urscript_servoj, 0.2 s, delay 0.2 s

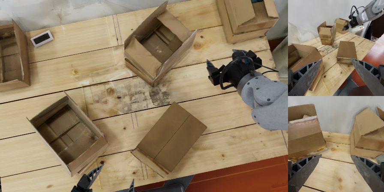R joints -9 -37 -57 -96 101 -29 -24, 448 -267 110, 76 14 -63, 18 -98 0, 78. L joints 155 -44 -76 -134 -9 4 7, 178 80 185, 67 -51 -54, -60 -80 0, 78. Camera 147 19 1071, 23 -5 -97, -20 -98 0
servoj([-0.1575, -0.6381, -0.9894, -1.6686, 1.7557, -0.5022, -0.4114]) # right
rq_move(0) # right
servoj([2.7035, -0.7765, -1.3194, -2.3385, -0.1496, 0.0661, 0.1185]) # left
rq_move(0) # left

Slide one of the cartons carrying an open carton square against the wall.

servoj([-0.2908, -0.7582, -0.9181, -1.4893, 1.8406, -0.5163, -0.3599]) # right
servoj([2.4798, -0.8566, -1.1716, -2.1339, -0.0928, 0.0821, 0.0328]) # left
